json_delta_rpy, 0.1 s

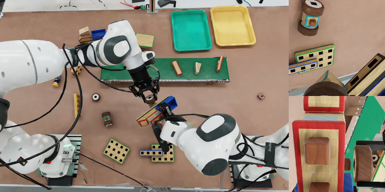R 156 -45 280, 61 35 -71, 61 35 71, 53. L 210 9 271, -61 -34 -71, 9 -93 36, 52. Camera -22 4 1024, 31 4 -95, 1 -100 -4

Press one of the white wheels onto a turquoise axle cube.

{"right": {"grip": 0.14}, "left": {"grip": 0.14}}
